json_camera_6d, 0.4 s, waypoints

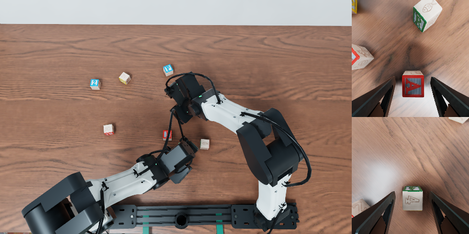R 20 -30 929, -30 5 95, 69 -68 25, 62. L 9 155 863, 28 4 96, 72 65 -24, 61. Camera 892, 0 -34 -94
{"right": {"position": [0.020, -0.030, 0.929], "rotation": [-0.657, -0.735, -0.165, 0.692, -0.676, 0.254], "gripper": 0.062}, "left": {"position": [0.009, 0.155, 0.863], "rotation": [0.636, -0.756, -0.154, 0.718, 0.653, -0.243], "gripper": 0.061}}

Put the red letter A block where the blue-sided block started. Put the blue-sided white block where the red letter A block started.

{"right": {"position": [0.040, -0.028, 0.880], "rotation": [-0.656, -0.735, -0.170, 0.692, -0.676, 0.252], "gripper": 0.064}, "left": {"position": [-0.014, 0.150, 0.816], "rotation": [0.639, -0.754, -0.150, 0.715, 0.654, -0.247], "gripper": 0.064}}
